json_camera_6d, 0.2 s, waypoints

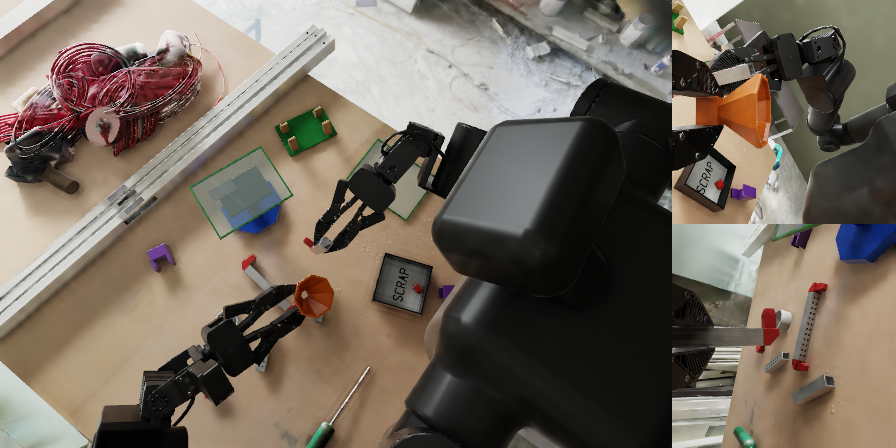R -21 33 784, -62 72 31, 77 64 6, 18. L -62 121 712, 77 -48 43, 46 87 15, 25. Camera 964, 0 -27 -96
{"right": {"position": [-0.021, 0.033, 0.784], "rotation": [0.159, -0.273, 0.949, 0.766, 0.640, 0.056], "gripper": 0.018}, "left": {"position": [-0.062, 0.121, 0.712], "rotation": [0.448, -0.083, -0.890, 0.461, 0.874, 0.150], "gripper": 0.025}}

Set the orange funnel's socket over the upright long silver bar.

{"right": {"position": [-0.021, 0.033, 0.784], "rotation": [0.158, -0.272, 0.949, 0.766, 0.640, 0.056], "gripper": 0.000}, "left": {"position": [-0.047, 0.100, 0.702], "rotation": [0.376, -0.101, -0.921, 0.545, 0.828, 0.132], "gripper": 0.000}}
